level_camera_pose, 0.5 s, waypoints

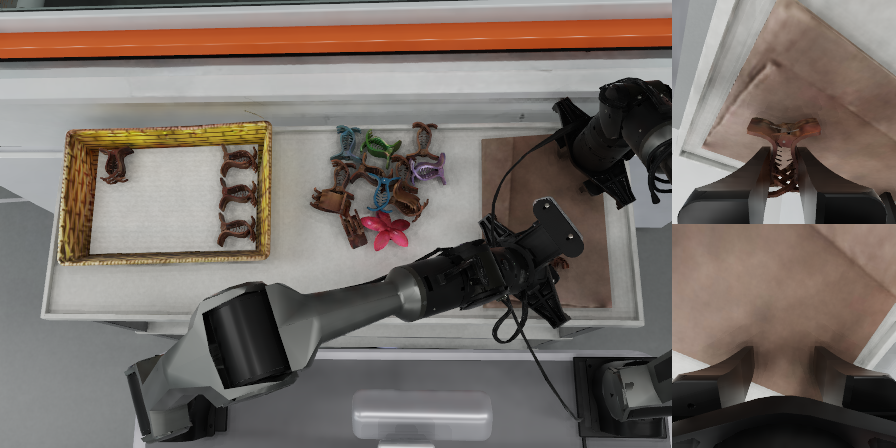R 265 906 311, -2 100 4, -46 -4 89, 51. L 198 881 164, 52 83 19, -49 11 86, 19. Camera 846, -9 96 25, 100 9 0
R566726328498600504454496589051 L550720291552583519451511586019

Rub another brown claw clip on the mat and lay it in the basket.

R567727325499600501452499588050 L543719308550582527439512578000
